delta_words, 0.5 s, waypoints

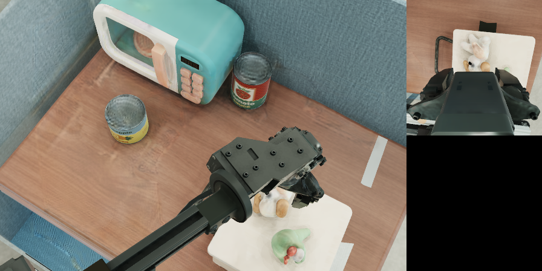R 87 585 214, 4 99 14, 91 2 -41, 55. Camera 765, 0 90 44, 100 0 0

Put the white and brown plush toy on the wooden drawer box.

R up 3 tipaway 0 open 1
